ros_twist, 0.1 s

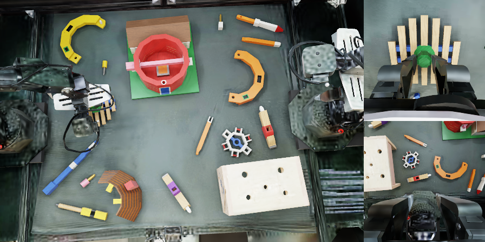R 4 -325 317, 3 24 -97, 100 0 3, 38. L 72 225 47, 1 1 -100, 16 -99 -1, 22. Camera -191 -26 901, 23 -2 -97, -5 -100 0

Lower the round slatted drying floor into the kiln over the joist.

right_twist: {linear: {x: 0.000, y: 0.000, z: 0.000}, angular: {x: 0.00, y: 0.00, z: 0.00}}
right_gripper: {position: 0.038}
left_twist: {linear: {x: 0.001, y: -0.005, z: 0.128}, angular: {x: -0.01, y: 0.00, z: 0.07}}
left_gripper: {position: 0.000}
